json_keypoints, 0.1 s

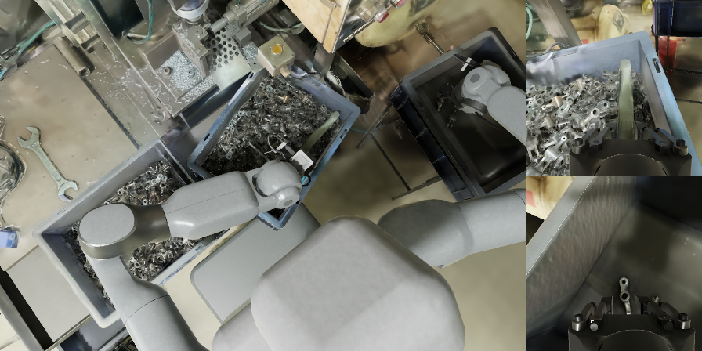R 159 -720 43, 17 -25 -95, -92 -40 -6, 34. L 292 -292 120, 23 -59 -77, -97 -14 -18, 25. Camera 127 -5 1252, 15 -12 -98, -63 -78 0
{"right": {"points": [137.9, -689.1, 157.6, 183.5, -708.8, 45.1, 134.0, -730.2, 41.7]}, "left": {"points": [264.4, -221.0, 213.0, 270.4, -294.8, 116.0, 314.2, -288.5, 124.3]}}

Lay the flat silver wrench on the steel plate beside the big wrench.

{"right": {"points": [136.4, -686.4, 221.3, 182.6, -706.3, 109.0, 132.4, -727.8, 105.4]}, "left": {"points": [266.0, -221.3, 267.0, 284.4, -294.1, 172.8, 303.9, -291.1, 176.5]}}
